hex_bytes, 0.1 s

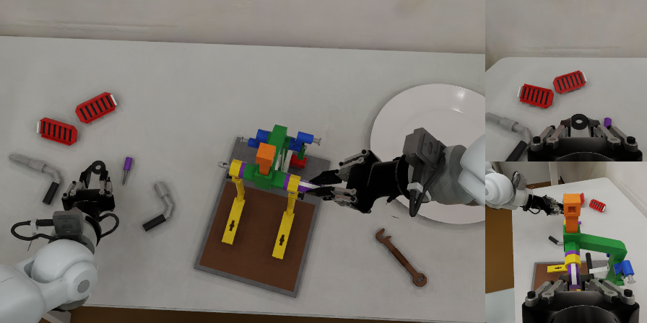R 110 854 348, -68 71 20, 29 1 96, 18. L -284 1042 463, -5 50 86, 100 0 5, 27. Camera 1092, 0 91 42, 100 0 0

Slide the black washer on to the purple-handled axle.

800800800800800800FFF7F7802807800800800FFF
